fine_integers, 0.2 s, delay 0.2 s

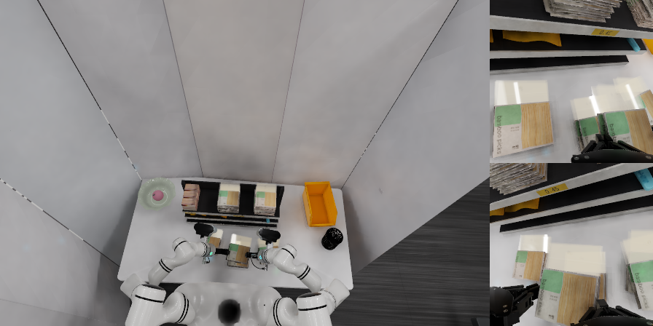R 268 -59 101, 22 38 -90, 2 -92 -39, 0. L 286 53 103, 25 -44 -86, -28 -88 38, 0. Camera -99 -35 1416, 56 2 -83, 5 -100 1
26777,-5920,10112,-27287,312,-3030,0,28649,5321,10301,26587,-3054,4285,0

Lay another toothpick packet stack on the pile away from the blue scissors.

27559,-4648,13253,-27038,-254,-3018,0,28910,4851,13285,26492,-2678,4392,0
